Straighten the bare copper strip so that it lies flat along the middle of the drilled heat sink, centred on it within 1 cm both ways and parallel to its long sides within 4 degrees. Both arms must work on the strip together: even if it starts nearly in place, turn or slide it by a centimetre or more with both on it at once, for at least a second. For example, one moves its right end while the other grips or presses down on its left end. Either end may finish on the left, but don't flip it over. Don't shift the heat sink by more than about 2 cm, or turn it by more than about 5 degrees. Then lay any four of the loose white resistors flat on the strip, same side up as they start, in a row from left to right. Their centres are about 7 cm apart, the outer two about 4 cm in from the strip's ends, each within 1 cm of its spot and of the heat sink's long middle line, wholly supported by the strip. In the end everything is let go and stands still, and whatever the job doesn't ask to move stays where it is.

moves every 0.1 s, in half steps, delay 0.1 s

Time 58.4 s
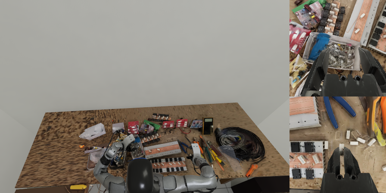C548 R576769340492587549599503510007e573696288 L475747353564567537551498414054e423728306

R443494539503462495493
R459494530503472495493
R458494528503470495493e502526506
R449492533503466495493e502532512
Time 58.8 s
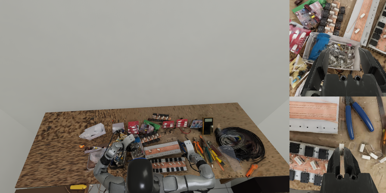C548 R567770344484587546596503528007e573702290 L475747353564567537551498414054e423728306

R435490541503456497493
R438484542505454494493
R439494534502456493493
R439498527502456493493
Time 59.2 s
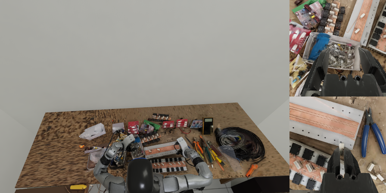C548 R555769350473586543587503549007e572707294 L475747353564567537551498414054e423728306

R435498527503456495493
R437498526503458495493
R462496520503472495493
R472496517503476495493
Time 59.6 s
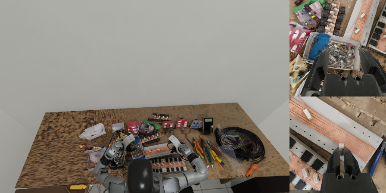C548 R543770354464587534572503569007e570711301 L475747353564567537551498414054e423728306

R470494518503474497493
R461494523504472499493
R480494517505482496493
R486500515506488498493
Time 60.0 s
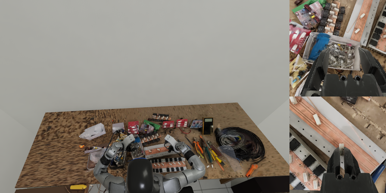C548 R538771355460587529563503577007e568713304 L475747353564567537551498414054e423728306

R490502514506492498493
R488504516508492498493
R491500518508494498493
R493498517508494500493
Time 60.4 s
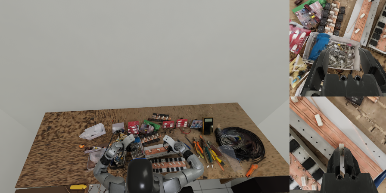C548 R537774356460588527561503579007e567715305 L475747353564567537551498414054e423728306

R495498518508496500493
R497498516508496500493
R498500513506498500493
R498496513506498500493
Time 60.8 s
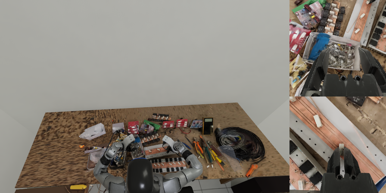C548 R536775356460587527560503580007e566716306 L475747353564567537551498414054e423728306

R499494511506498500493
R499492509506498498493
R499490511506498498493
R499490511506498498493
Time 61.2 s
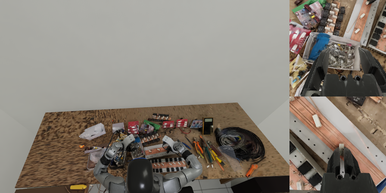C548 R536776356460587527560503580007e566717306 L475747353564567537551498414054e423728306

R499488511506498500493
R497488509
R497490509
R500494506
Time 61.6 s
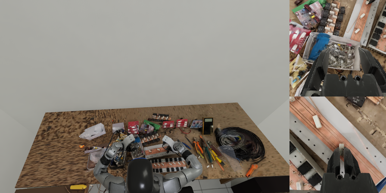C548 R536775357459587528559501581007e566717306 L475747353564567537551498414054e423728306

R501496504
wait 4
R500502500
R501504497
R501508497
R501510497
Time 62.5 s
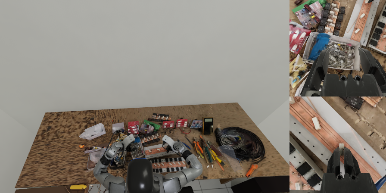C548 R536775358459586530559500581007e566717306 L475747353564567537551498414054e423728306

R501512497
R501512496
R500512494497500499516
R500510494497500499516
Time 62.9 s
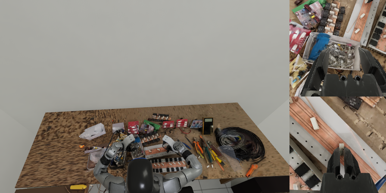C548 R536775358460586530560500580015e566717306 L475747353564567537551498414054e423728306

R498510492496500499513
R498508492
R500508492
R501504496
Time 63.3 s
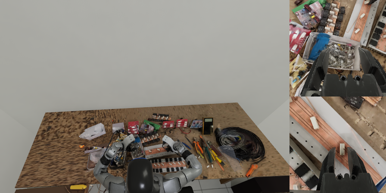C548 R536776358460587530560500580022e566717306 L475747353564567537551498414054e423728306

hold
R501478497
R504452499
R522448495497512499500
R532458496495526497500
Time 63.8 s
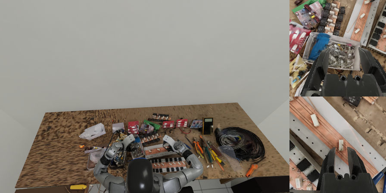C548 R539771357462588529561500579022e567714305 L475747353564567537551498414054e423728306

R552480492492538494500
R563494489489542493500
R569500487487544493500
R574498487487546493500
